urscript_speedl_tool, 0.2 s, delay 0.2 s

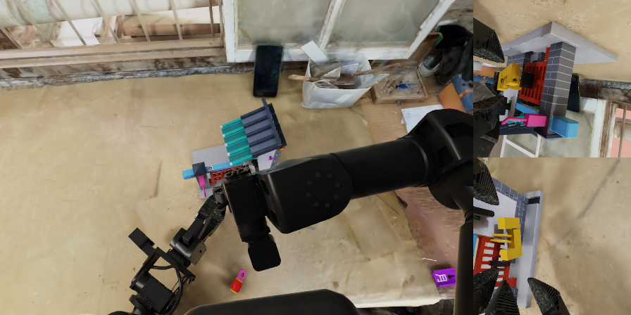R 23 603 202, 5 90 43, -95 17 -25, 81. L -30 640 172, 55 10 83, -6 -98 16, 45. Camera 718, 0 91 40, 100 0 0

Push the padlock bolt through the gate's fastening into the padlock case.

speedl(in_tool([0.011, 0.011, 0.046, 0.16, -0.19, -0.05]), a=5) # right
rq_move(37) # right
speedl(in_tool([-0.002, -0.005, -0.001, 0.00, 0.00, 0.00]), a=5) # left
rq_move(132) # left
